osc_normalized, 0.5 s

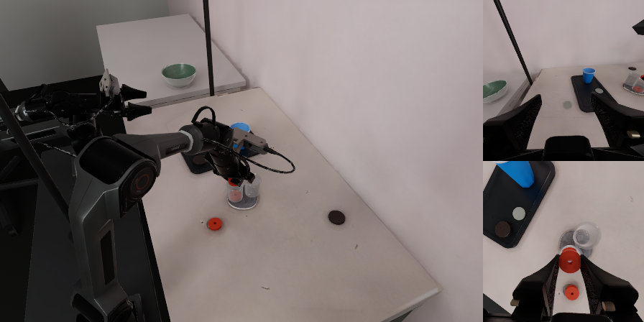R 351 -59 88, 29 20 -94, 55 -83 -1, 36. L 184 294 165, 97 0 -26, 0 -100 -1, 94. Camera 142 -600 702, 29 67 -69, 92 -39 0

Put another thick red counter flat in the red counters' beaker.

[0.000, 0.007, 0.000, -0.004, 0.007, 0.010, 0.00, 0.000, 0.000, 0.000, 0.000, 0.000, 0.000, -1.00]
